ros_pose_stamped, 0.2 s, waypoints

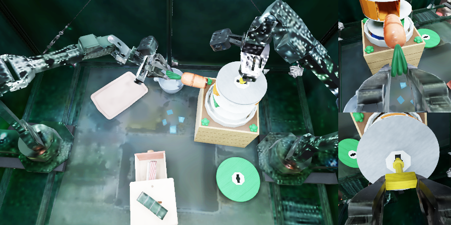R 154 -231 373, 0 -2 -100, 97 -24 0, 42. L 202 -5 267, -24 -89 -39, -96 26 -1, 19. Camera -232 -27 927, 41 2 -91, 5 -100 1
right_pose: {position: {x: 0.1542, y: -0.2309, z: 0.3729}, orientation: {x: 0.789, y: 0.615, z: -0.005, w: 0.006}}
right_gripper: {position: 0.0424}
left_pose: {position: {x: 0.2018, y: -0.0055, z: 0.2670}, orientation: {x: 0.504, y: -0.662, z: 0.338, w: 0.439}}
left_gripper: {position: 0.0195}

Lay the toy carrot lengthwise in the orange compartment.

right_pose: {position: {x: 0.1542, y: -0.2309, z: 0.3729}, orientation: {x: 0.790, y: 0.613, z: -0.006, w: 0.006}}
right_gripper: {position: 0.0000}
left_pose: {position: {x: 0.2076, y: -0.0077, z: 0.2702}, orientation: {x: 0.504, y: -0.659, z: 0.346, w: 0.438}}
left_gripper: {position: 0.0000}
